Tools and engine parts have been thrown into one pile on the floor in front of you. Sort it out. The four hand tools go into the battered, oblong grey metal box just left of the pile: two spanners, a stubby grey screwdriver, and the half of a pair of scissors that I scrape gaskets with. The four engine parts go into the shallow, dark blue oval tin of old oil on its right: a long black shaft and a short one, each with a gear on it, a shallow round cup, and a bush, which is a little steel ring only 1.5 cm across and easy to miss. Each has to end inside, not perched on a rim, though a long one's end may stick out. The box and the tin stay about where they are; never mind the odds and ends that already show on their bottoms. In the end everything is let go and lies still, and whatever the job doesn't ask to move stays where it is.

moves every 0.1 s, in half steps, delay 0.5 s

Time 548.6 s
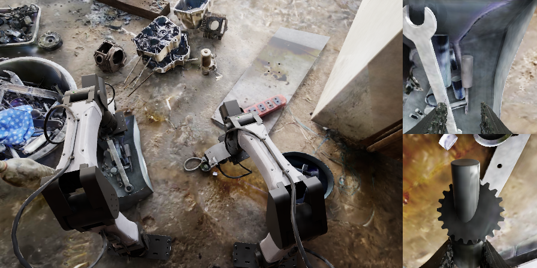C566 R533693311500600501452499588021 L434678324498600506595500533028

R641478419499552498490 L506528486491500495500
R632478425502548499490 L506524488494500496500
R625478428502546499490 L503510501
R605480438502538499490 L502504504
R588484444501532497490 L502502504
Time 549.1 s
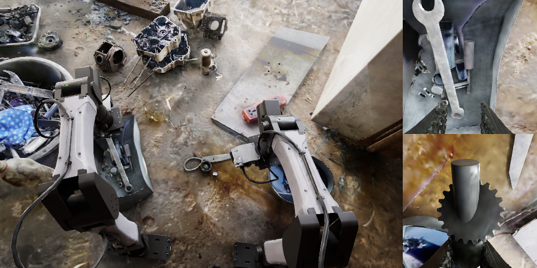C566 R556686301500600499479501598021 L435674320499600502595501533028

R560496455501522497490 L504502503
R547508464501516497490 L504502503
R529520477503508496490 L503502501
R522526491506504495490
R514520502508502494490 L503502501
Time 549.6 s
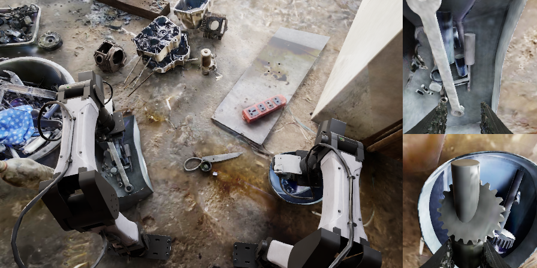C566 R583686289499600498514502599021 L435677319499600499595501533028

R512510507508500494490 L504502503
R512498510508502494490 L504502503
R511494508508502494490 L503502501
R507492505506502495490
R506490504505502496490 L503502501
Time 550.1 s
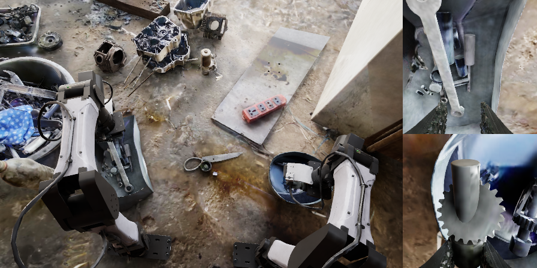C566 R587692282497600495521505598021 L435677319499600499595501533028

R506488504505502496490 L503502501
R506488504505502496490 L503502501
R506488504505502496490 L503502501
R506488504505502496490
R506488504505502496490
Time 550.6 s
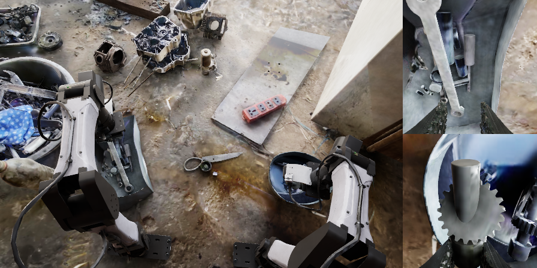C566 R588693283498600497521503598021 L435677319499600499595501533028

R506488504
R505488502
R505490502
R505490502
R505492502
R505492502
R505492502
R504492503
R504492503
R504492503
R504492503
R504492503
R504494503
R504494503
R504496503
R504496503
R504496503
R504496503
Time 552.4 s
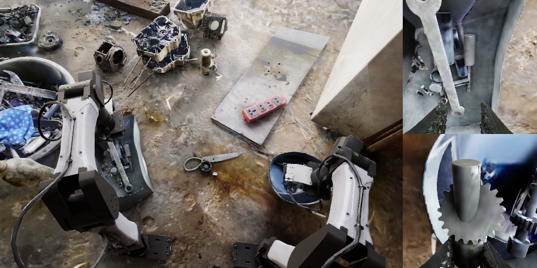C566 R588692284499600499521502598021 L435677319499600499595501532028

R504496503
R504496503
R504496503
R503496501
R503498501
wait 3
R501510502
R500522504500498500490
R499552507500496500490
R494582505498494501490
R491596500495494503490
R494594501495494503490
R495578504496494502490
R495566504
R494552501496494502490
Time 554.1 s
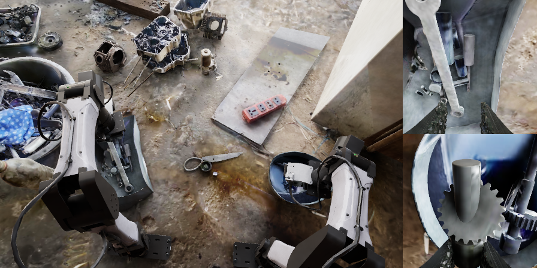C566 R589695285501600502521498598021 L435677319499600499595501532028

R491544495495494503490
R488536493495496503490
R486532489493496503490
R485530487492496506514
R484528485492496506512
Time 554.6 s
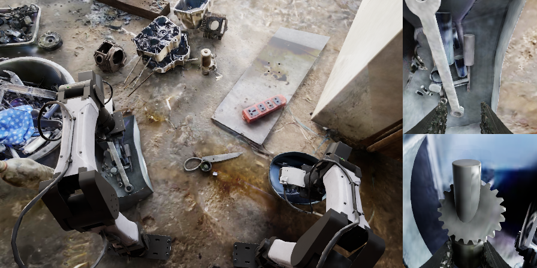C566 R590707286501600502521498598021 L435677319500600499595501532028

R484528485490496507511
R483528484490496507500
R483528484490496507500
R483528484490496507500
R483516484490496507500
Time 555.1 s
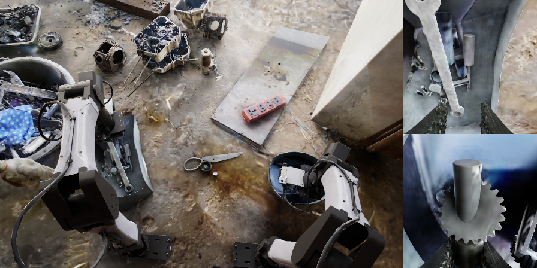C566 R591708287502600503520496598032 L435677319500600499595501532028

R483504484490496507500
R484466485492496506500
R484432485492496506500
R481398489493496503500
R474382488493496503500
R449400482489498505500
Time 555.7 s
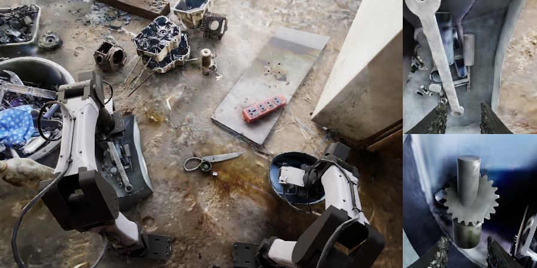C566 R591708287502600503521497598032 L435677319500600499595501532028

R431422478486500509500
R404454480484504508500
R389470487486508507500
R367486500487512506527
R353494509490516503527
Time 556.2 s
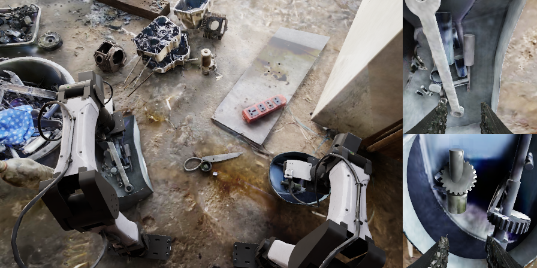C566 R590690290504600506518493598032 L435677319500600499595501532028

R344498518492520502515
R344502522494524501500
R348506527494528501500
R349514529491528500500
R353514531493528499500
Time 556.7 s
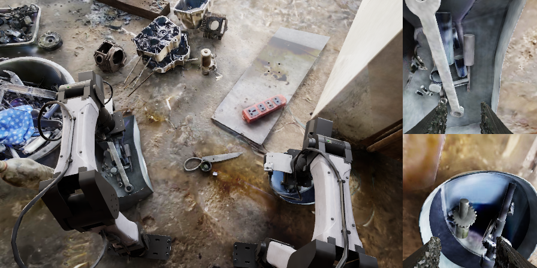C566 R566685293500600502514498599058 L435677319500600499595501532028

R358512533495528498500
R378516528496526497500
R396520524496522497500
R426536516496520497500
R444548514496516497500
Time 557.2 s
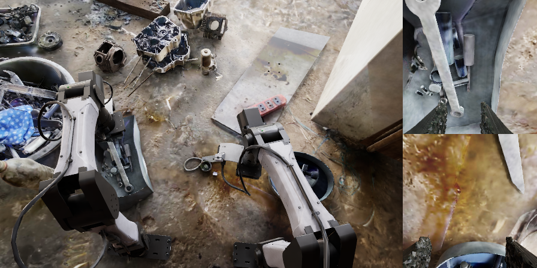C566 R532685300500600501517499599059 L435677319500600499595501532028

R467554509496512497500
R478556510499508498500
R486546509
R492544502
R495536498
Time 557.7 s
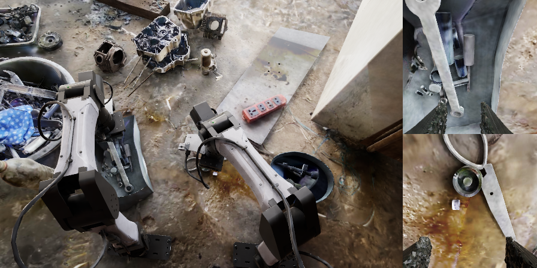C566 R511689304500600500525500597059 L435677319500600499595501532028

R497532495
R497528495
R498528492496500495500
R500528491494500496500
R500528491494500496500
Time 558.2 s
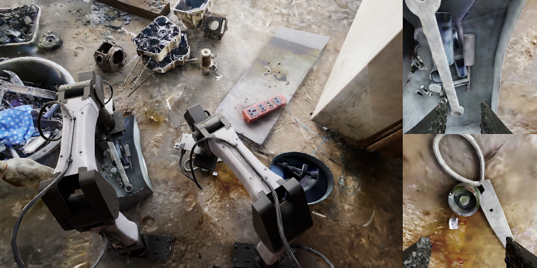C566 R509693306499600501528499596059 L435677319500600499595501532028

R500526491494500496500
R500526491494500496500
R500526491494500496500
R500526491494500496500
R500526491494500496500
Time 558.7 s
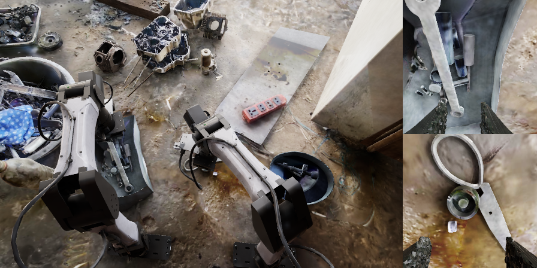C566 R508694306499600502529498596059 L435677319500600499595501532028

R501522493494500496500
R500514496
R499504498
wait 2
R499510498
R499520498
R501542497
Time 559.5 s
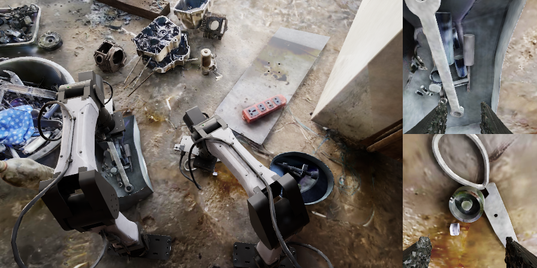C566 R509697305500600499528501596059 L435677319500600499595501532028

R500558500
R499562503
R497554508
R493540512506500504500
R493532512506500504500
R494526510
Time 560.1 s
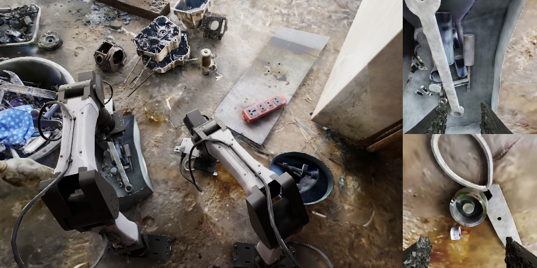C566 R510702304501600498528501596059 L435677319500600499595501532028

R495522507
R495516504
R497512504
R499508503
R498506501
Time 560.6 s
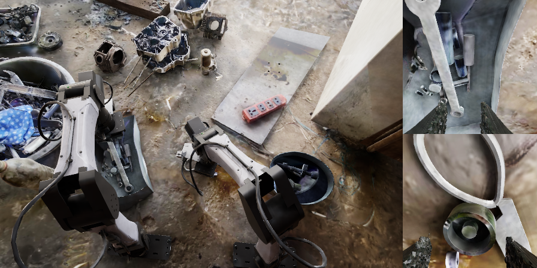C566 R510711304501600499529501596059 L435677319500600499595501532028

hold
hold
hold
R502502499500500500460
R502502499500500500460
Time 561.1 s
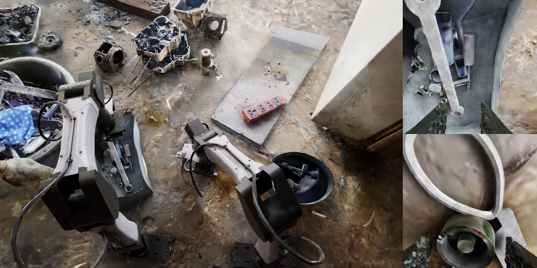C566 R509713305500600500528500596059 L435677319500600499595501532028

R502502499500500500460
R502500499500500500460
R502500499499500498460
hold
R502490499
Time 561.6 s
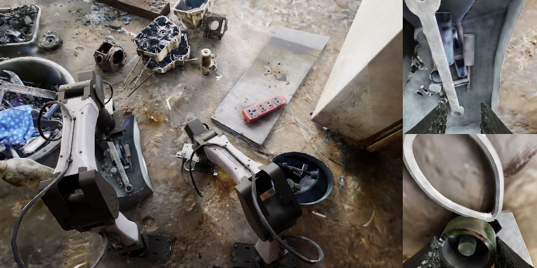C566 R509713305500600500528500596041 L435677319500600499595501532028

R504478498
R507446497
R513412494
R519374493500502500490 L513500498500506500526
R524344495 L523500498500514500526
R543348488504510503490 L556502495500534500513
R563368478500514500490 L584500495500552500500
R595404467496526497490 L621496493504576500500
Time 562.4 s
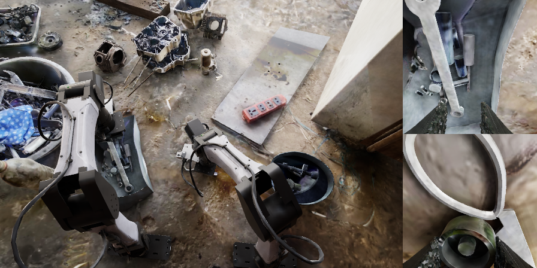C566 R509711304502600498529502596041 L435677319500600499595501532028

R611426464496534497490 L640488490509592500500
R634444460497546499490 L652482488511602499500
R654462450497554499490 L657480489512606497500
R663474447497560499490 L655484489510606497500
R664478449499562498490 L655486489509606496500
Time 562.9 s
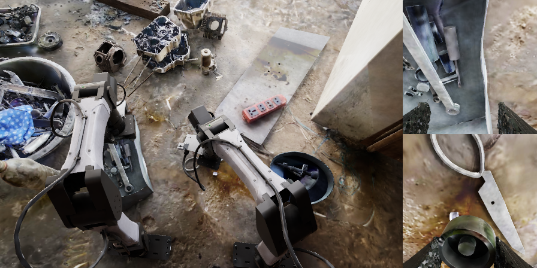C566 R515690304500600500534500594041 L447680318500600494599501510054

R659480452500562500490 L653488495507606497500
R657480453500562500490 L652490502507604497500
R656482451500560500490 L637494503505594497500
R654482450500556500490 L622496499504584498500
R643482451500550500490 L591508500504568498500
